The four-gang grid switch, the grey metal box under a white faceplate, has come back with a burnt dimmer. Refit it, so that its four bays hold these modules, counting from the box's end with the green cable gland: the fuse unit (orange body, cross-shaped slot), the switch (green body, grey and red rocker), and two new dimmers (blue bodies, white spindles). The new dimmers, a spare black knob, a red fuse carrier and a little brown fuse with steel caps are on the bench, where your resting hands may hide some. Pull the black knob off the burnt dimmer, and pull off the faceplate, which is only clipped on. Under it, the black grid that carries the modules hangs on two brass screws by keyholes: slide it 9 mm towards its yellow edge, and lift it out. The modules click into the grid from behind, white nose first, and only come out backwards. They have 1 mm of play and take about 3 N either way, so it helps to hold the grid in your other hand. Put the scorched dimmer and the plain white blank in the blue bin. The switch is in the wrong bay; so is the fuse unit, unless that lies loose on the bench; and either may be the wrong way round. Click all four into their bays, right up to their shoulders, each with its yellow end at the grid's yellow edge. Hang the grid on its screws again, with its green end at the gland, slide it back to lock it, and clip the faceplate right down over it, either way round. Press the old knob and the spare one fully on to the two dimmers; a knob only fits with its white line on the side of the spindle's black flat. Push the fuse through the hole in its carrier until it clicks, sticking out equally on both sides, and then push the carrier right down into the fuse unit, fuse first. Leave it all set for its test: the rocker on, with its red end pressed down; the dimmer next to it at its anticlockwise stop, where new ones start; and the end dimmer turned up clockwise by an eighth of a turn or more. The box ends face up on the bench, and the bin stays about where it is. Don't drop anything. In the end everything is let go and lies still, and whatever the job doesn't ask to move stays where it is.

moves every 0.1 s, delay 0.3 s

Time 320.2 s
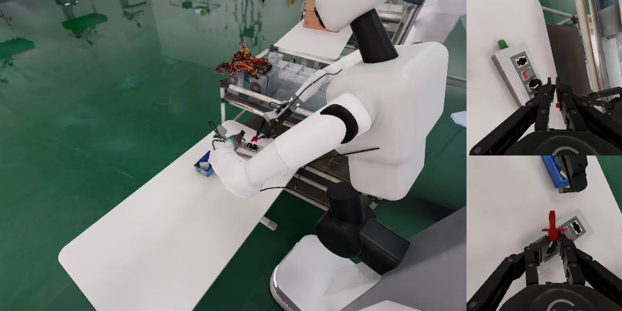C546 R529715486435575485448471581015e644609498 L510708486522551583555423532007e507635354

R494492500500496502490 L505494507504500497494
R492493504 L502494506
R489492506 L501496504501500499494
R490492506 L501497503
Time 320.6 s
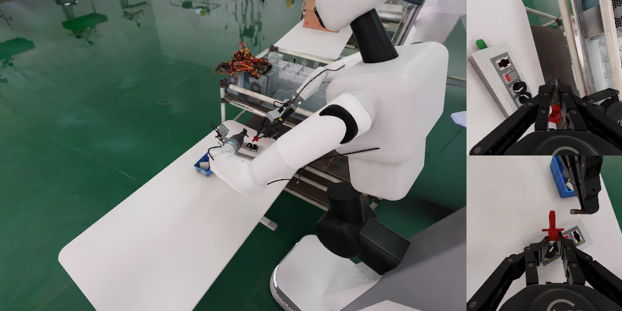C546 R530713484435573479441469575015e646611497 L515705489527542587550417525007e511638358

R490492505501499502490 L500496504502500499494
R490492505 L499494505
R492493504 L499496504
R493494502 L498495503
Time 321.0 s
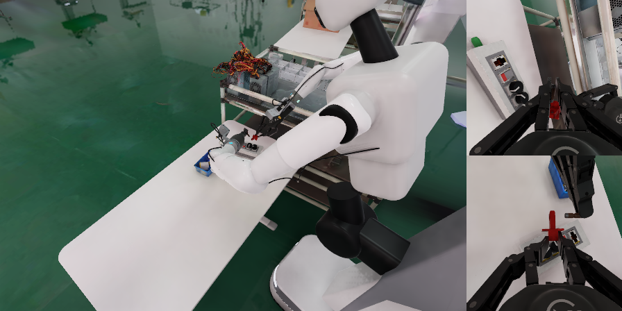C546 R528711486435573478441469574015e644611497 L516705490527540587549416524007e512639359

R494495501 L498496503
R495496501 L498496503
R495496502 L498496503
R495496502 L499497502
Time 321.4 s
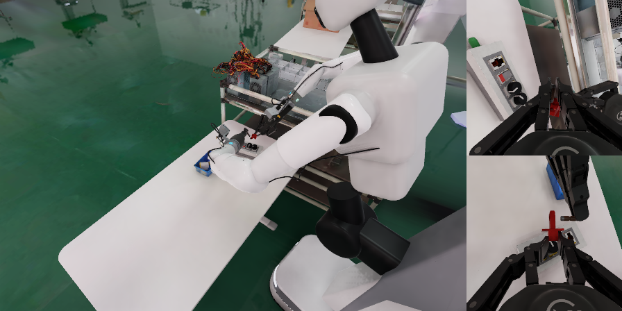C546 R527711486434572478440468574015e643611497 L516704491528540588548415523007e513639360

R496497501 L499498501
R498498500
hold
hold
